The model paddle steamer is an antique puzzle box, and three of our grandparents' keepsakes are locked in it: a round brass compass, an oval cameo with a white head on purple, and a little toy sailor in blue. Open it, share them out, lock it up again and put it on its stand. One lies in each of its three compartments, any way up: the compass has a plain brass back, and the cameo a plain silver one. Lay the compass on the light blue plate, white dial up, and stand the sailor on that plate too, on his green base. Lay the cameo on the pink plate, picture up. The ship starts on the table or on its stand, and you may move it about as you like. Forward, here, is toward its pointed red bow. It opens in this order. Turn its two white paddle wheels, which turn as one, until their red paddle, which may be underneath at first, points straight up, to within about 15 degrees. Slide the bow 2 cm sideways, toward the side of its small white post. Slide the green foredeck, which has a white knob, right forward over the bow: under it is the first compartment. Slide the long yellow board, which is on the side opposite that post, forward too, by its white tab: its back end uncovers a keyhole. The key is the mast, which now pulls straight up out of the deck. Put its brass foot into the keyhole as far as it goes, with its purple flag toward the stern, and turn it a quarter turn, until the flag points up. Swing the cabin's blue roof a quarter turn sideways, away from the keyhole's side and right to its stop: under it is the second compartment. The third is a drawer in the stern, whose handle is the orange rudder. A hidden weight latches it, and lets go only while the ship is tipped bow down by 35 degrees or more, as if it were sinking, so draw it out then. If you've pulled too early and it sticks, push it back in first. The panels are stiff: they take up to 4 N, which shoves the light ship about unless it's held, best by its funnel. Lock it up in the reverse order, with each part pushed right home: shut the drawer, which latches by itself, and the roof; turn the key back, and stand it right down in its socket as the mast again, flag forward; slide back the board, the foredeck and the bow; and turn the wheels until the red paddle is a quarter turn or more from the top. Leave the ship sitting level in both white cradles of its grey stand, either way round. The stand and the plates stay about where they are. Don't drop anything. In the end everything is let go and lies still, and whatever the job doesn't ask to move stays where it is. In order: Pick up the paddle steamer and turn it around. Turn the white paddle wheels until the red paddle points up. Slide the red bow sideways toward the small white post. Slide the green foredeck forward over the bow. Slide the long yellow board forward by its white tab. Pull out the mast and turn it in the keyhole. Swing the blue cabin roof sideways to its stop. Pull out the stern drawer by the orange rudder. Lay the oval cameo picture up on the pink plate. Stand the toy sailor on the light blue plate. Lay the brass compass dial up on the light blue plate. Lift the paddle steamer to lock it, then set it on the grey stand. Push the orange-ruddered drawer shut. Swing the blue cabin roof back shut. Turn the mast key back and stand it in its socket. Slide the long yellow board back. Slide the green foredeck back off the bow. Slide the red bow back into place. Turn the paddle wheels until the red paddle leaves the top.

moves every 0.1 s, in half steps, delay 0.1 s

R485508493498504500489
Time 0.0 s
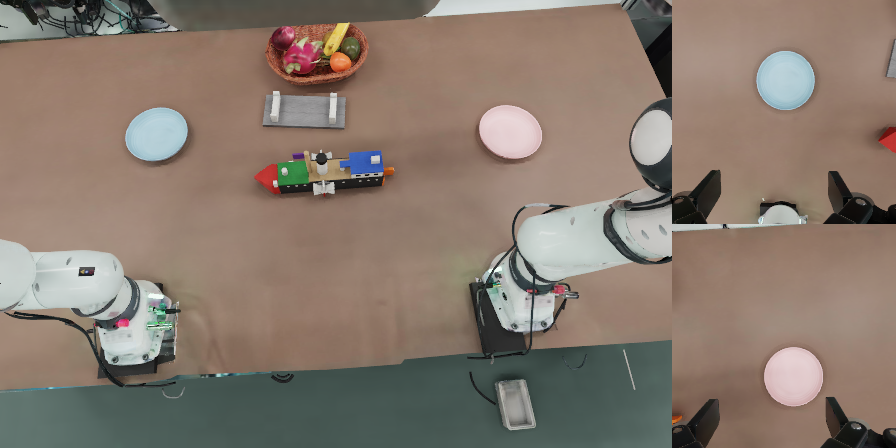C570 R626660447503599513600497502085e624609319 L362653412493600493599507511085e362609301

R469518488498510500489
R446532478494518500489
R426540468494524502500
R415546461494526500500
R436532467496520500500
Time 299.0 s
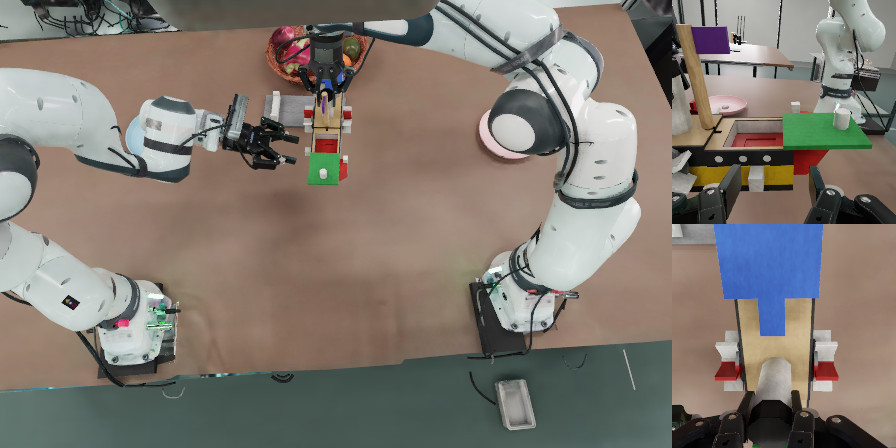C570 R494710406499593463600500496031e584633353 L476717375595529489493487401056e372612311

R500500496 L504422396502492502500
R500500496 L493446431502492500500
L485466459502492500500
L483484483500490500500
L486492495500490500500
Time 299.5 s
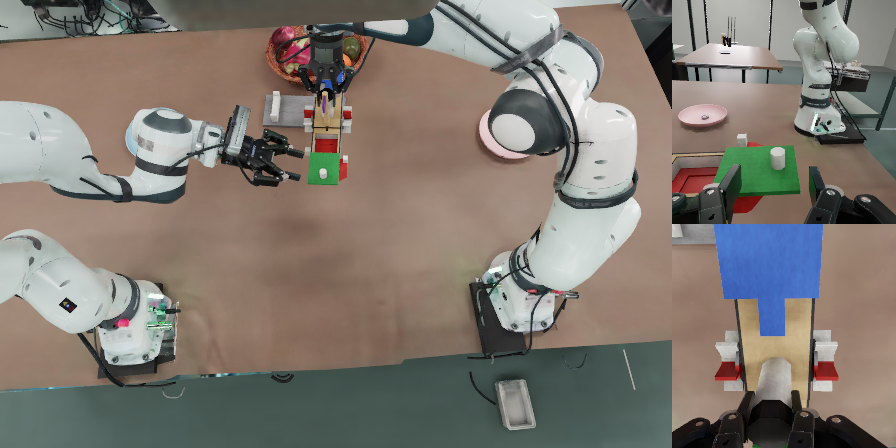C570 R494710406499593463600500496031e584633353 L479707362595530489492488401056e366609297

L510502495500490500500
L533508493500492500500
L559518491502492502500
L577526494502494502500
L572528504504494502500
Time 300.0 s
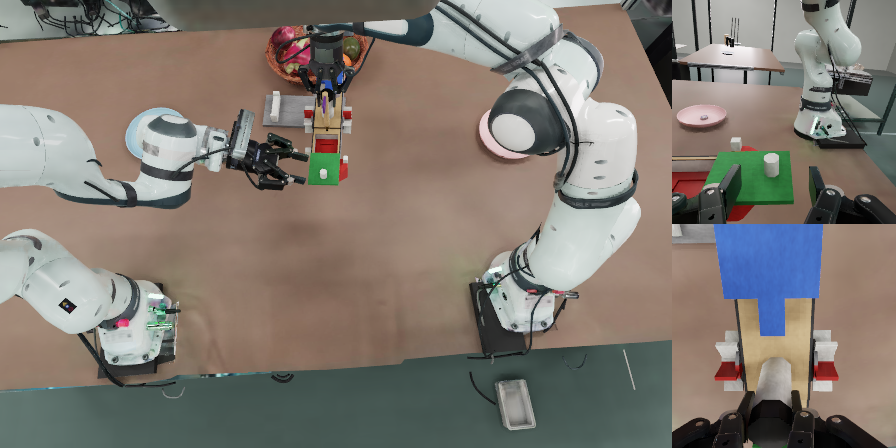C570 R494710406499593462600500496031e584633353 L485708359595529490494486401056e368609298

L561526509506496502500
L535522517506494500500
L517512517506494500500
L505506516506494500500
L499500514506494500500
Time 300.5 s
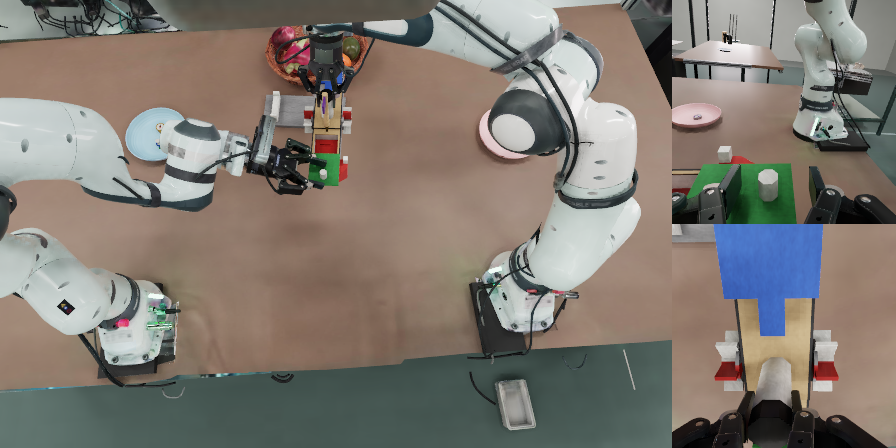C570 R493710406499593462600500496031e584633353 L493712359595530489493485401056e373610303

L497498512508494501500
L495498510506494500500
L495498508506494500460
L496498502504496500460
L496496498502498500460
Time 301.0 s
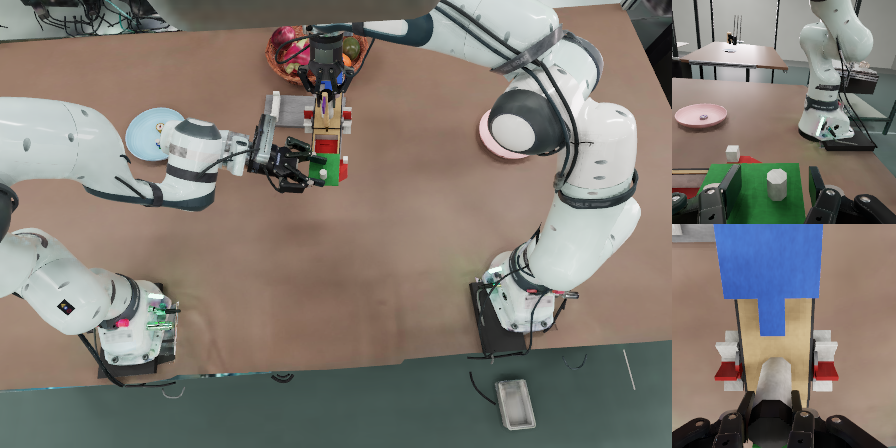C570 R493710406499593462600500496031e584633353 L493712361595530492495488401041e374610303

L496496496502500500460
L496496496500500500474
L496494498500500500484
L496494498500500500484
L496496498500500500484
L496496498
L496496498
L496496498
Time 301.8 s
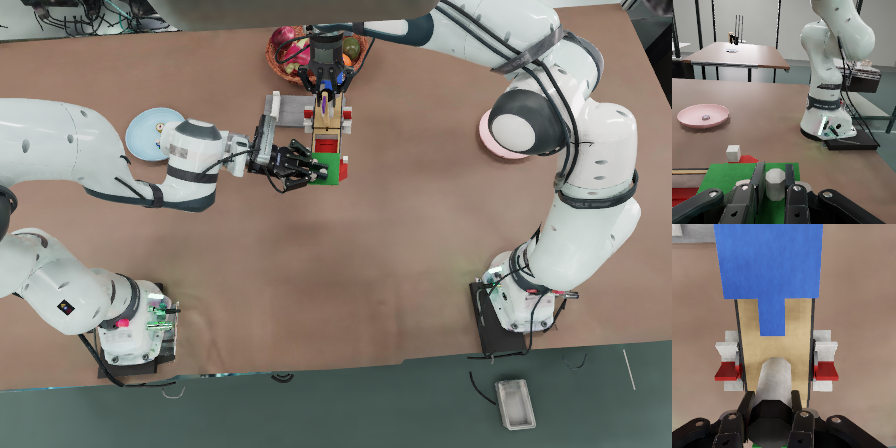C570 R493709406499593463600500496031e584633353 L493712360595530492496488401016e373610303

L496498498
L497500508
L499500518
L501504544
L503506568
L503508593
L505510609
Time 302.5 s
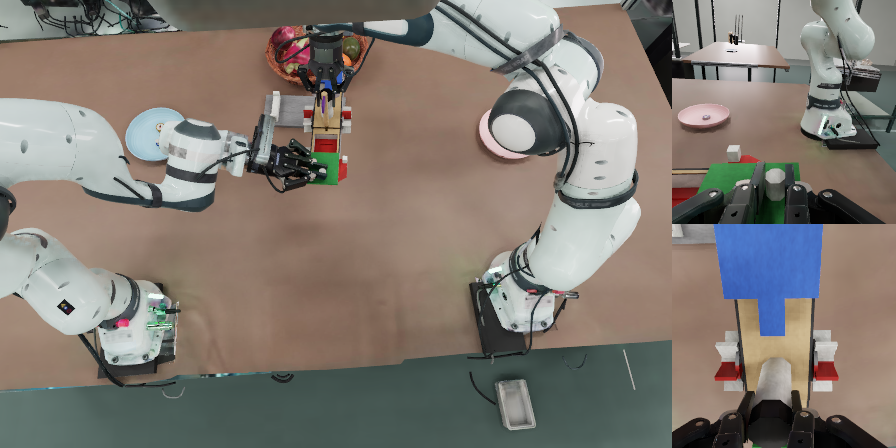C570 R493709406499593463600500496031e584632353 L493712362595531492495489401016e374610304

R502504496 L506512605
R502504494 L506512599
R502506494 L507512589
R502506494 L506512581
R502506494 L506510573
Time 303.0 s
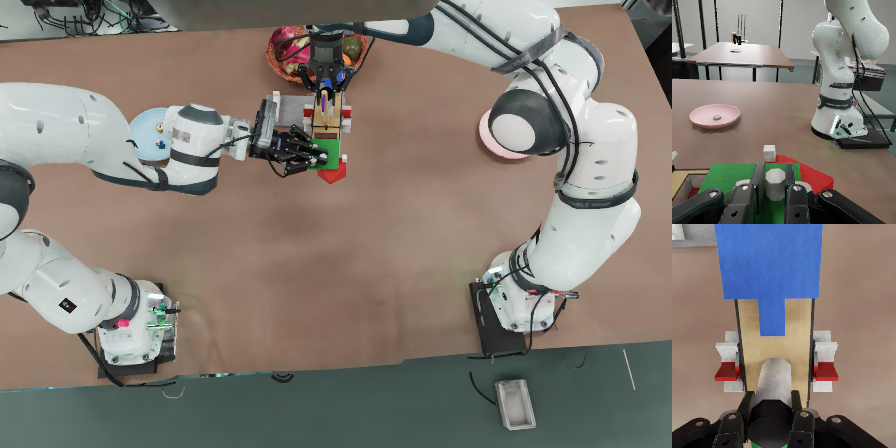C570 R493709407498593463600500495031e584632353 L493713372595531493496490401016e376612309

R502506494 L505510567
R502504494 L505510561
R500504494 L503510558
R500504496 L503508558
R500502496 L501508560
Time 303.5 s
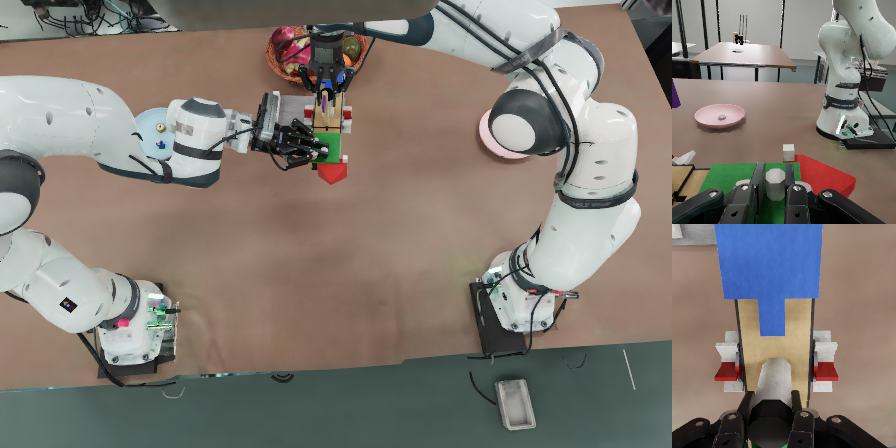C570 R494709406499593463600499496031e584632353 L494713376595531493496489401016e378613312

L501508558
L502506552
L500506546
L501506542
L501504540
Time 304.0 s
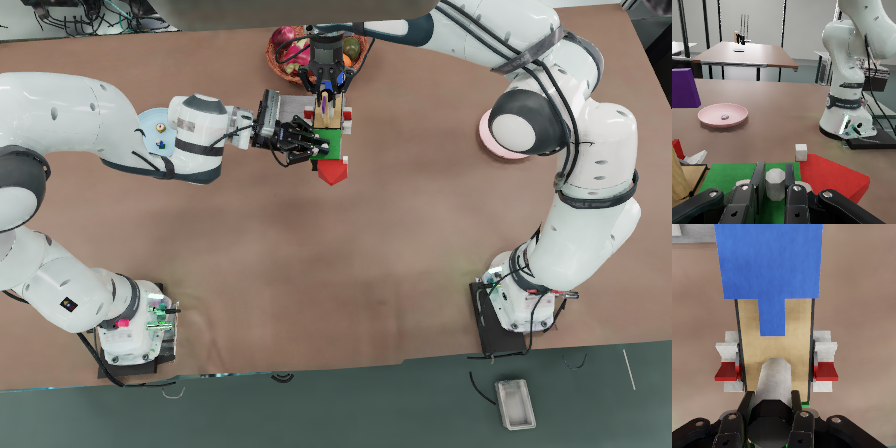C570 R494710406499593462600499496031e584632353 L494714379595531493496489401016e379614314

L499504536
L500504530
L500504526
R496500496 L498502526
R496500496 L498502526
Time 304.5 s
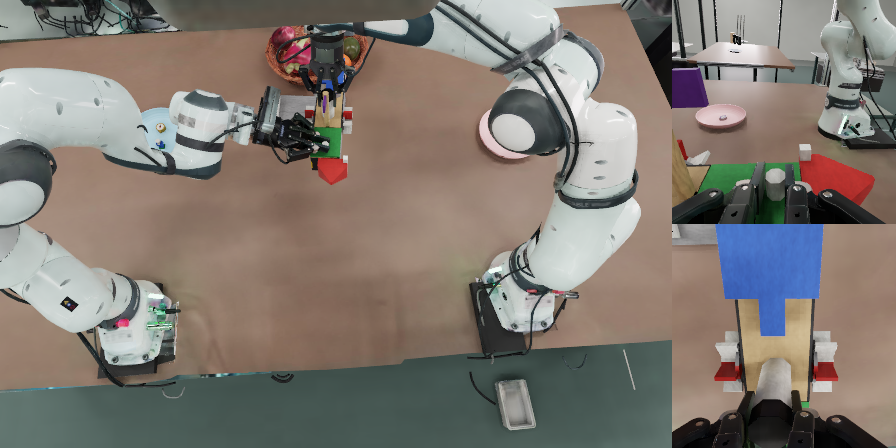C570 R494710406499593463600499496031e584633353 L494714380595530491494489401016e380614316

R496500496 L498502520498496500540
R496500496 L497500514498496500540
R496500496 L497500508498496500540
R494498502 L498500496498498500531
R493494508 L481498490498498500519
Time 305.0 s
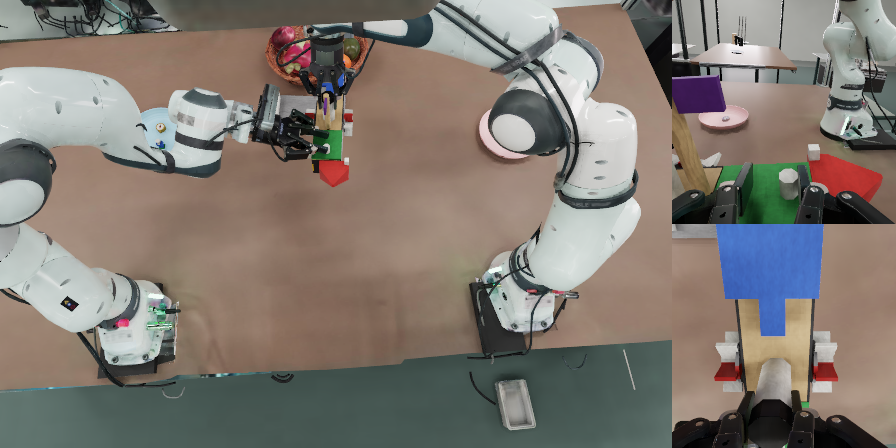C570 R494711404501592461600498498031e584633353 L494713382595530492495489401050e379614315

R493490513504502502490 L463492485496500500507
R493490517506504502490 L435486481494500500518
R495490518506504502490 L414482473490500499518
R495490516504504502490 L422486466490502501518
R497492514 L437496459478500500506
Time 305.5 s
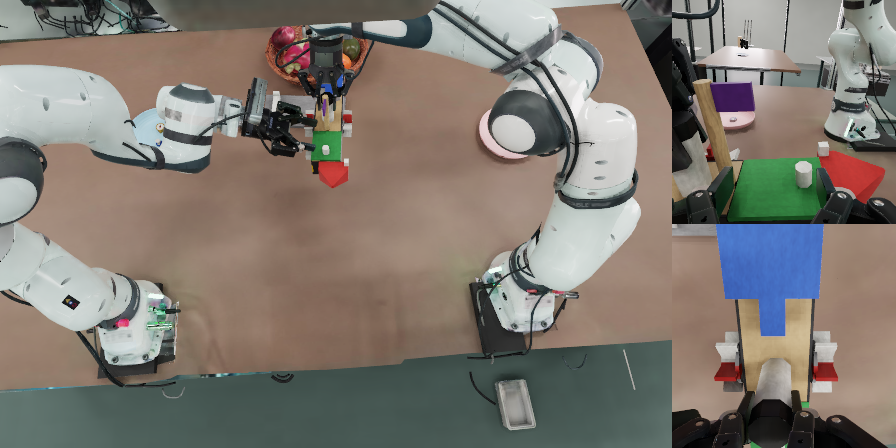C570 R493710405500592462600499497031e584633353 L485710386596528494497488401075e376613314

R499496510 L454506452466500499500
R502498504 L466518449454498498500
R500502502 L468526451448498498500
L470528453444496498500
L473530456444496498500
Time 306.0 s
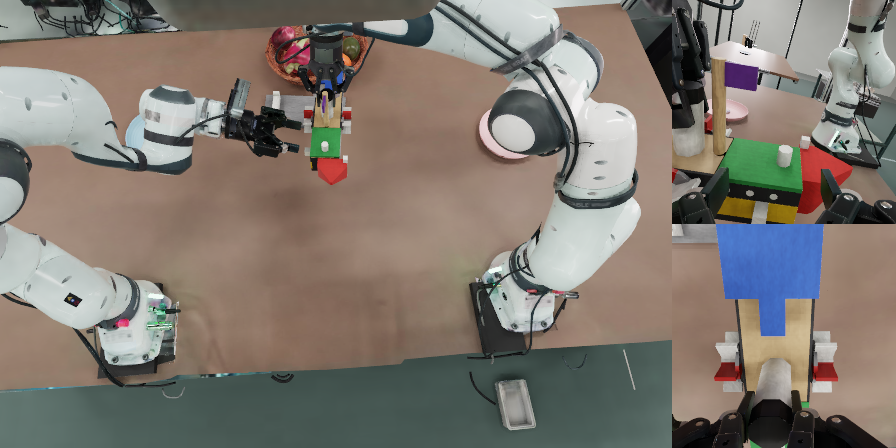C570 R493709406499593463600500497031e584633353 L478710382597524491500464407075e373612312

L477532458444496498500
L481534460442496495500
L485534463442496495500
L487536465442494495500
L491536465442494495500
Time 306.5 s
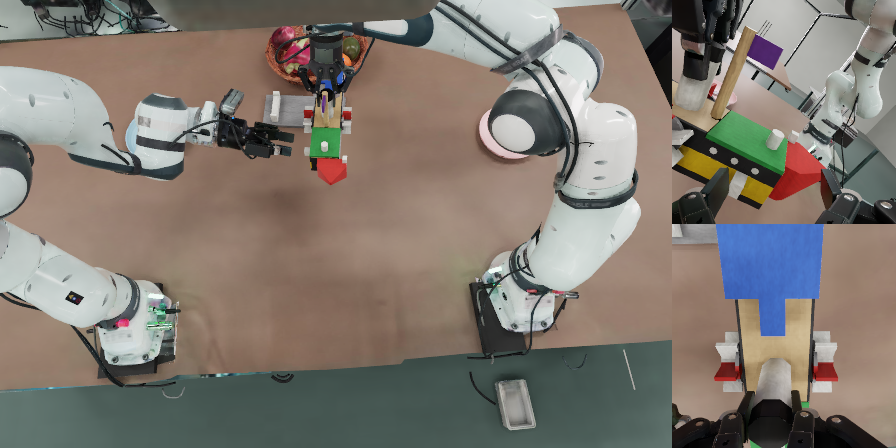C570 R493709406499593463600499496031e584633353 L474713379598517488502435424075e373613315

L493534467442492495500
L496530470442492495500
L498528472442490493500
L502528472442490493500
L504528472442488493500
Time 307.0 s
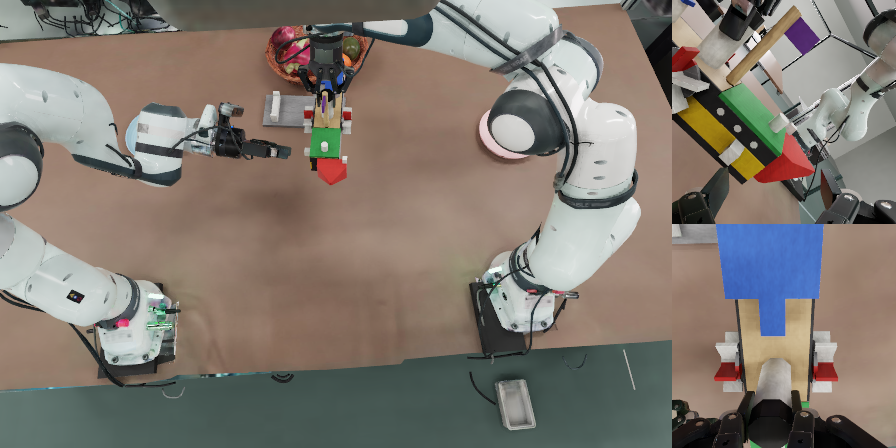C570 R494710406499593463600499496031e584633353 L472717375599511487503413450075e374614319

L506530470442488493500
L508530471442488493500
L512530469442490493500
L514528471444490494500
L514524473456492497500
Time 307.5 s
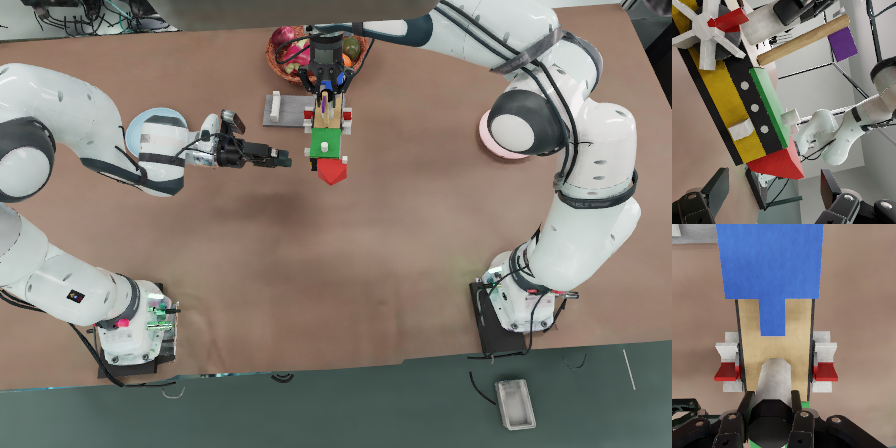C570 R494710406499593463600499496031e584633353 L472720373599504490502402482075e375616322

L514522475460492497500
L514520475460492497500
L512518475462492495500
L510520475466494495500
L510520475470494496500
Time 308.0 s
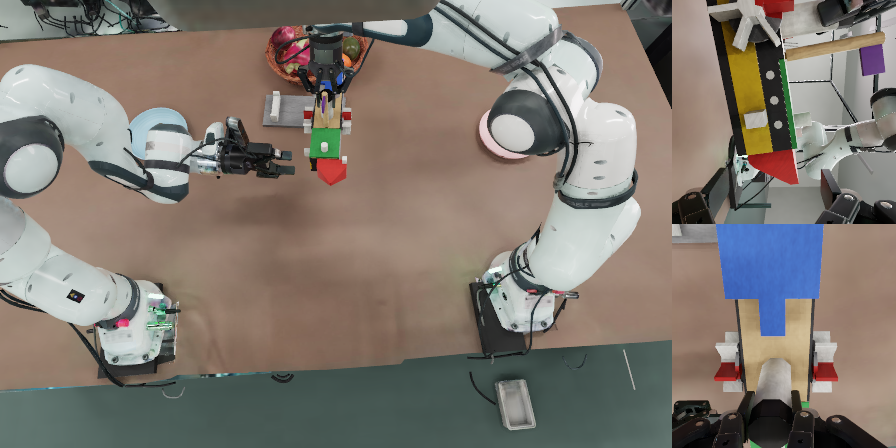C570 R493710406499593463600499496031e584633353 L474721372600501493501400503075e377617324

L508518479478494498500
L508516481486496499500
L506512480490496499500
L505510482492496499500
L503510482492496499500
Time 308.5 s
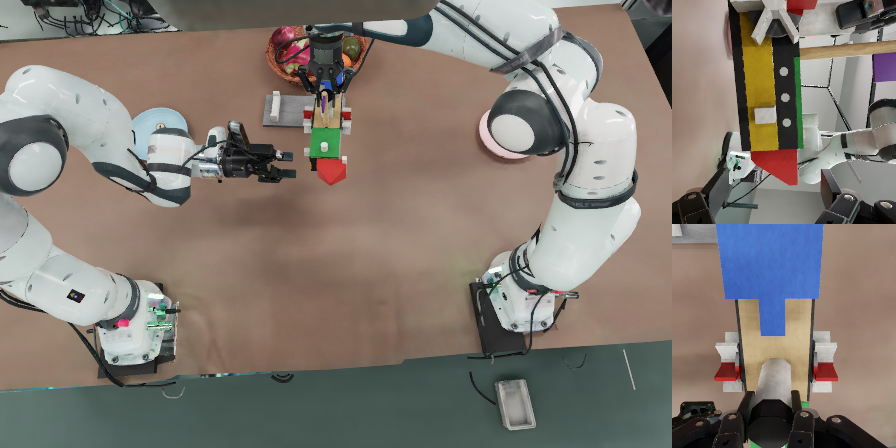C570 R493710406499593463600499496031e584633353 L475722371600499494500400509075e378618325

L503512482492498499500
L503510482
L501508488
L500504496
hold
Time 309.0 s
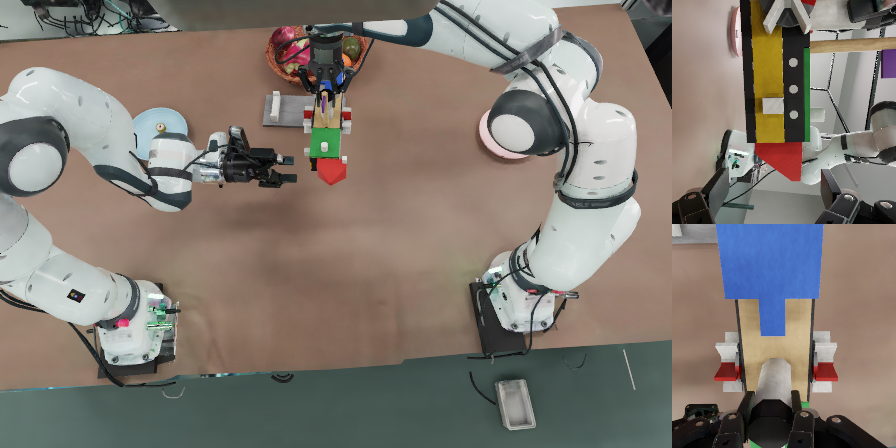C570 R493710406499593463600499496031e584633353 L475724369600499495500401513075e378618326

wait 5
L512500501
L522500500
L548498498
L572500498
L589502497
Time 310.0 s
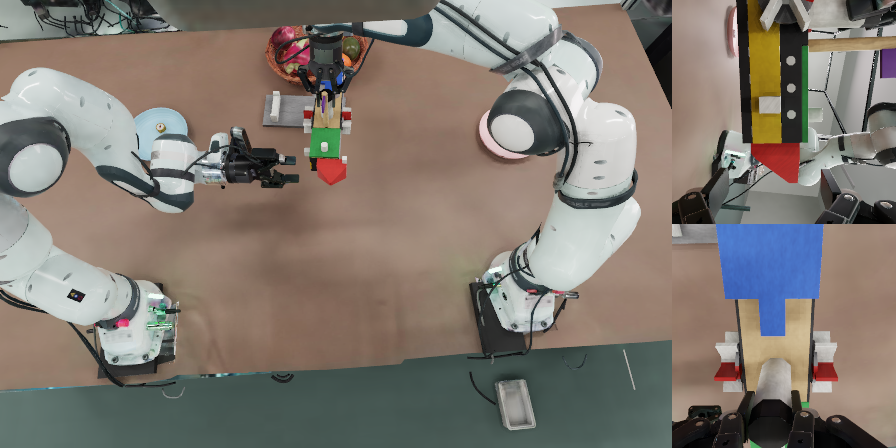C570 R493710406499593463600499496031e584633353 L479722368600497496498401513075e379618326

L598508498
L584510499
L568512501
L542512505
L523512508
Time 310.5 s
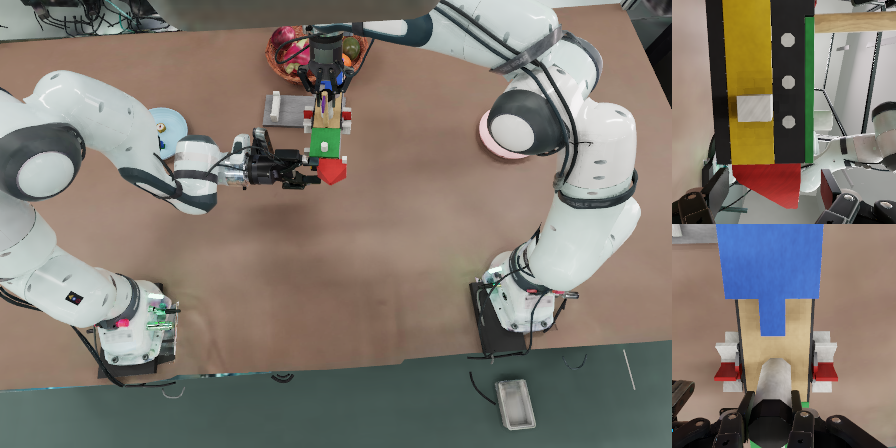C570 R493710406499593463600499496031e584633353 L492722367600497495497401513075e383620327

L511512507
L508510507
L508508505
L508506503
L508504501502500502460
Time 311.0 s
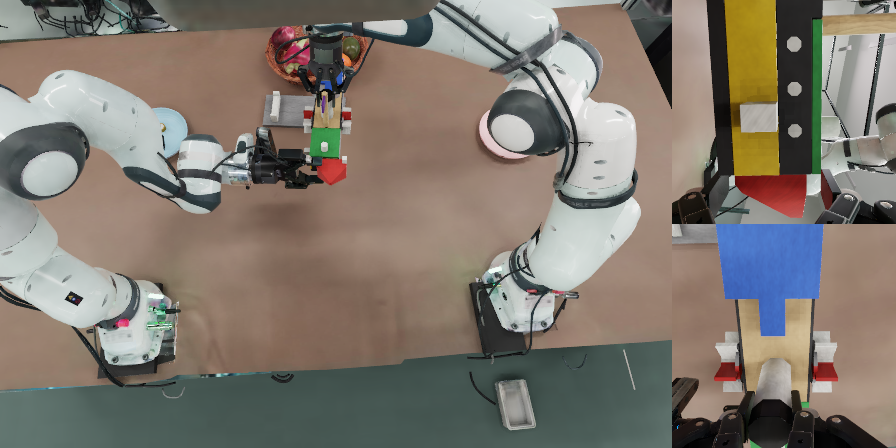C570 R493710406499593463600499496031e584633353 L493723368600498495499401513075e384621327

L504502500500500500460
L502502500500500500460
L498502502500500500460
L498500502500500500460
L498500502500500500460
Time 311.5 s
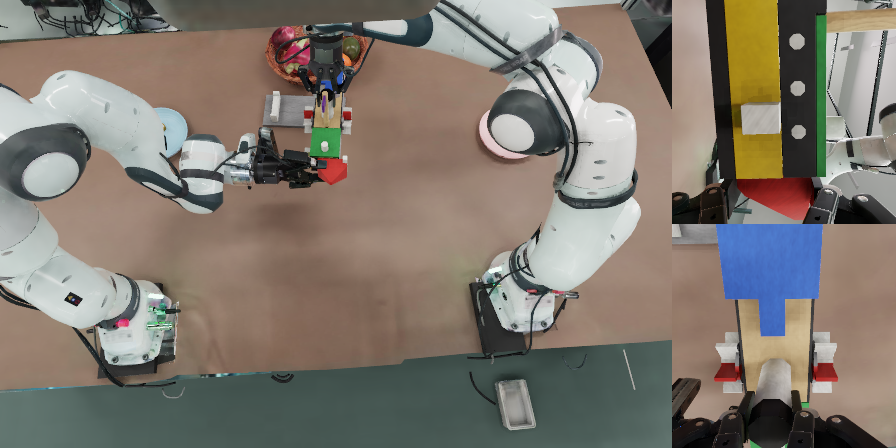C570 R494710406499593463600499496031e584633353 L494723368600499495499401512054e385621327

L498500502500500500460
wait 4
L492500501
L486500501
L472500502
L460500503
R500498496 L456500503
R502498494 L452500500
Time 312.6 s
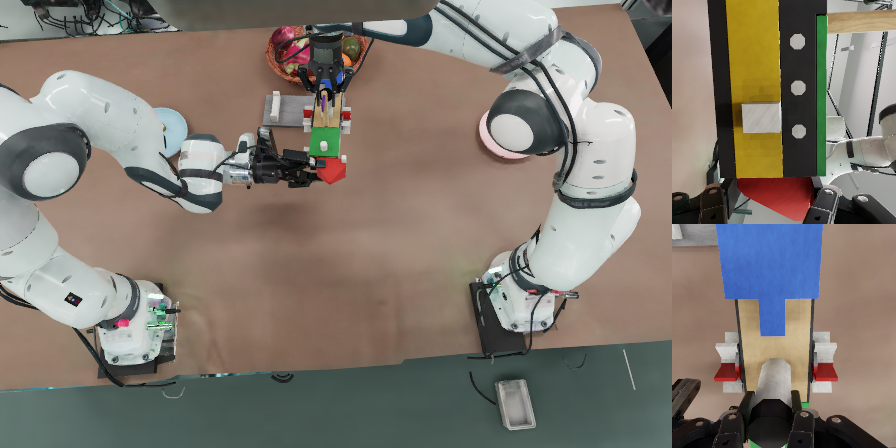C570 R493710407499593463600499495031e583633354 L493724368600499496500401512054e384621327

R504498494 L450498498
R506498494 L448496498
R506498494 L446496498
R506498494 L448494498
R506496494 L448494498
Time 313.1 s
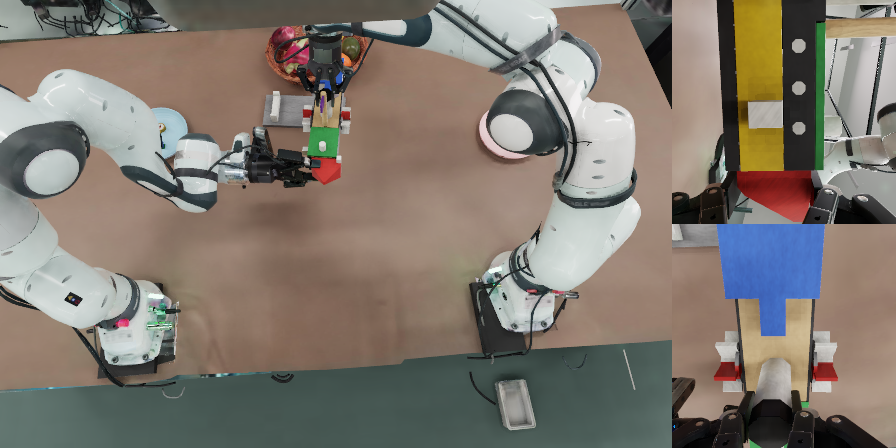C570 R493710406499593463600499495031e583633354 L489724369600499495499401512054e384621328

R506496494 L448494498
R506496494 L454494498
R506496494 L458494497
R506496494 L464494497
R506496494 L466494497
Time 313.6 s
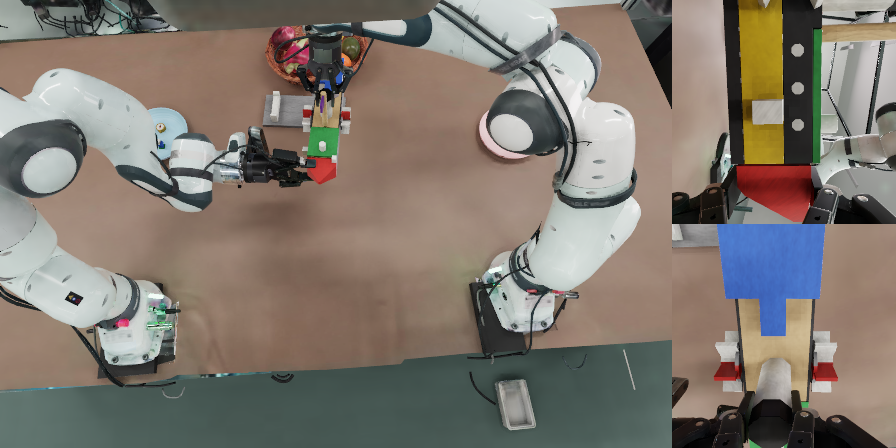C570 R493710406499593463600499495031e583633354 L487724369600499495499401512054e383620328

R506496494 L466494497
R506496494 L466494497
R506496494 L466494497
R506496494 L466494497
R506496494 L474494498500500500521
R506496494 L480494498500502500521
R506496494 L488494497502502500521
R504498496 L496494498502502500517
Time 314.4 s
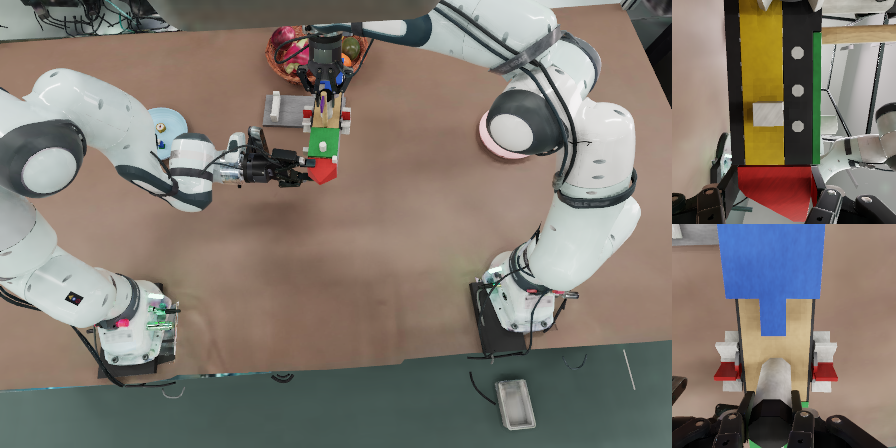C570 R494710405501592461600498497031e583633354 L487724370600499496499401513071e383620328

R495500508 L485494493
R493504511504504502490 L469494491
R493506511504504502490 L440494495502504500508
R495506512504504502490 L412494497504506500508
R497506508 L402492494504506498508
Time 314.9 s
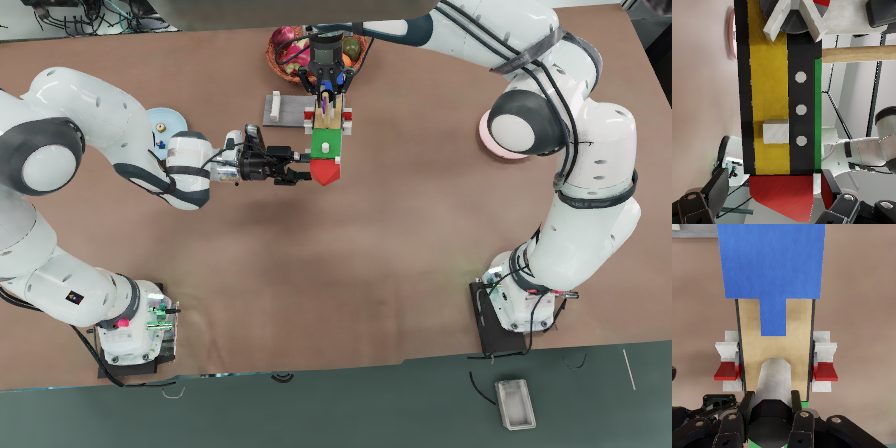C570 R493709405500593462600499498031e584633353 L483725372600500496500401512082e381620329

R500506504 L409488515512504497500
R502504502 L423482532522504496500
L450480522524506496500
L469482536532506497500
L484486551538506497500
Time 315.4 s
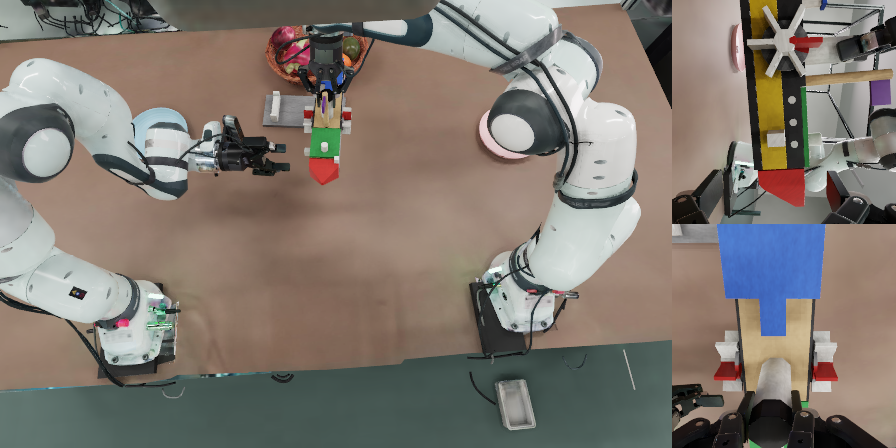C570 R494710406499593463600499497031e584633353 L469725380600500497500400505083e377621331

L492492554538506497500
L493500566540508497500
L490508571542508497500
L491512567538508497500
L491512563537506495500
